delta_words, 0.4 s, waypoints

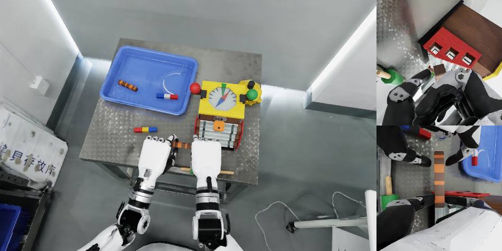R 12 706 242, -25 75 61, 10 -60 79, 13, tips -5 120 208, -5 150 202, -15 117 145, -33 120 143, -51 125 142. L -38 711 250, 83 40 39, 6 -76 64, 22, tips 86 103 176, 87 156 181, 74 120 126, 90 120 117, 107 125 111. Camera 799, 0 91 41, 100 0 0

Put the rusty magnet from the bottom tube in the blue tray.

R right 0 tipaway 0 close 13t500500500 L up 1 away 1 tipaway 1 close 22t500504499i499496499
